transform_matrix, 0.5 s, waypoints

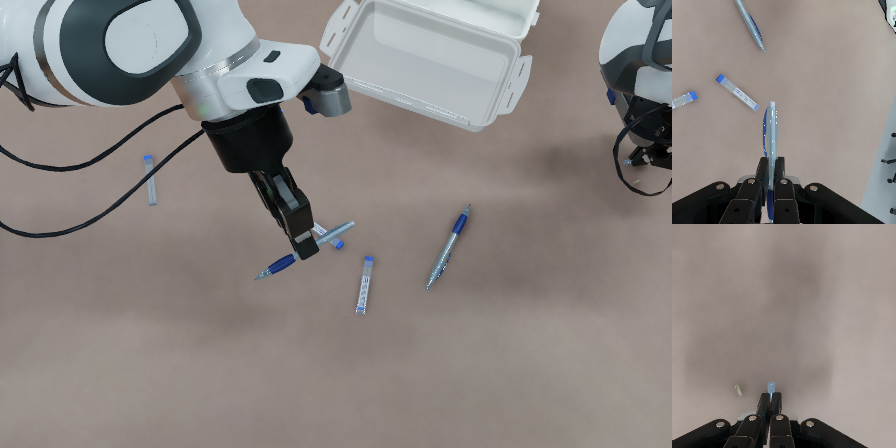R 477 -423 18, 0 1 -100, 98 18 0, 5. L 291 24 137, -49 -36 -79, -70 -37 61, 8. Camera 0 -3 799, 43 -1 -90, 0 -100 1
right matrix: -0.178 0.984 0.000 0.477 0.984 0.178 0.006 -0.423 0.006 0.001 -1.000 0.018; gripper: 0.005
left matrix: 0.514 -0.703 -0.492 0.291 -0.855 -0.373 -0.360 0.024 0.070 0.606 -0.793 0.137; gripper: 0.008

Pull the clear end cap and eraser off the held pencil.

right matrix: -0.179 0.984 0.000 0.477 0.984 0.179 0.004 -0.423 0.004 0.001 -1.000 0.018; gripper: 0.000
left matrix: 0.806 -0.586 -0.079 0.377 -0.591 -0.801 -0.095 0.068 -0.007 0.123 -0.992 0.096; gripper: 0.000
